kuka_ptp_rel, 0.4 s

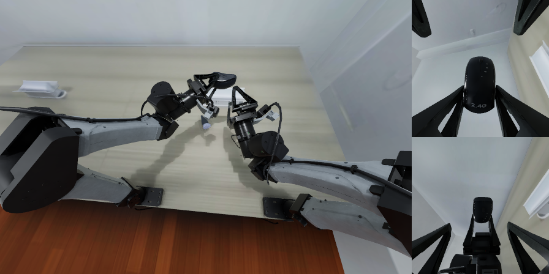R joints 49 93 29 80 29 77, 329 -56 260, 92 32 24, 25 -1 -97, 98. L joints -31 99 48 60 20 98, 393 10 269, 62 -77 14, 23 2 -97, 53. Camera 56 4 564, 39 7 -92, 8 -100 -4

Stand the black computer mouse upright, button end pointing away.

R: PTP_REL {A1 -2.56, A2 2.96, A3 4.69, A4 -2.76, A5 -3.32, A6 1.38}
R: GRIP(92.3)
L: GRIP(47.0)
